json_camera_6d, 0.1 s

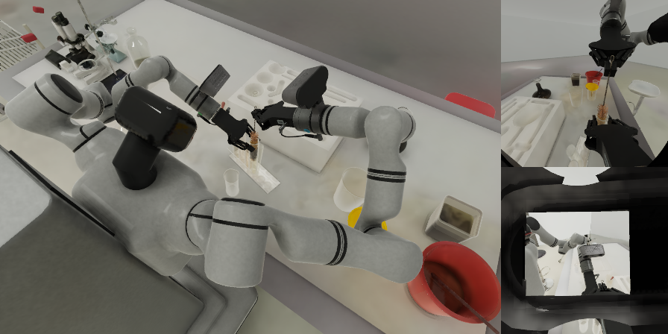R 15 -135 674, -67 -21 71, 63 -65 41, 3. L 7 -70 784, 77 59 26, -43 76 -49, 30. Camera 902, 0 -54 -84
{"right": {"position": [0.015, -0.135, 0.674], "rotation": [-0.378, -0.728, -0.572, 0.634, -0.654, 0.412], "gripper": 0.003}, "left": {"position": [0.007, -0.070, 0.784], "rotation": [0.482, -0.265, -0.835, -0.425, 0.763, -0.487], "gripper": 0.030}}

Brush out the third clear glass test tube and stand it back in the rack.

{"right": {"position": [0.015, -0.125, 0.689], "rotation": [-0.380, -0.728, -0.571, 0.634, -0.654, 0.412], "gripper": 0.000}, "left": {"position": [0.007, -0.070, 0.784], "rotation": [0.482, -0.264, -0.836, -0.425, 0.764, -0.486], "gripper": 0.019}}
